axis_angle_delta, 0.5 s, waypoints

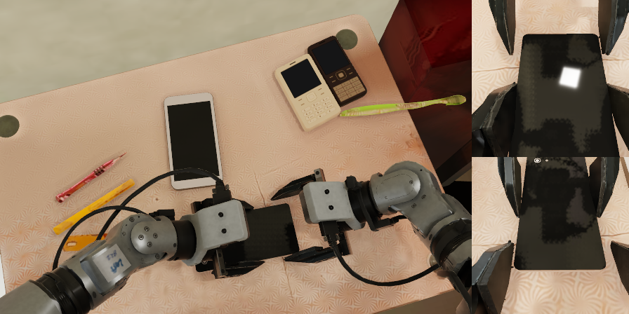R 230 -109 12, 2 84 -54, 100 -3 -1, 79. L 230 -61 9, -2 -82 -57, -100 2 0, 71. Camera 98 -10 735, 32 -7 -94, -22 -98 0

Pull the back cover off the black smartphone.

right position: -0.2 0.1 0.1; rotation: 0.64 -0.43 0.63 0.9; gripper: 8.0
left position: -0.4 1.8 -2.3; rotation: 0.93 0.30 0.20 5.7; gripper: 6.4
